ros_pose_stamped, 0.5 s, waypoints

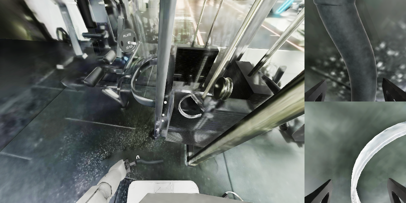R 13 -533 25, 1 0 -100, 48 -88 1, 71. L 297 322 35, 8 1 -100, -93 -35 -8, 72. Base. Camera 158 63 1213, 63 1 -78, 0 -100 -2
right_pose: {position: {x: 0.0131, y: -0.5328, z: 0.0251}, orientation: {x: 0.969, y: 0.249, z: 0.006, w: 0.004}}
right_gripper: {position: 0.0712}
left_pose: {position: {x: 0.2970, y: 0.3224, z: 0.0345}, orientation: {x: -0.822, y: 0.567, z: -0.031, w: 0.030}}
left_gripper: {position: 0.0716}
base: {forward: 0.0000, left: 0.0000, turn_left: 0.000}

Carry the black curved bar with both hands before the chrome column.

right_pose: {position: {x: 0.0073, y: -0.5219, z: 0.0499}, orientation: {x: 0.968, y: 0.250, z: 0.006, w: -0.003}}
right_gripper: {position: 0.0720}
left_pose: {position: {x: 0.2989, y: 0.3164, z: 0.0660}, orientation: {x: -0.819, y: 0.572, z: -0.039, w: 0.032}}
left_gripper: {position: 0.0722}
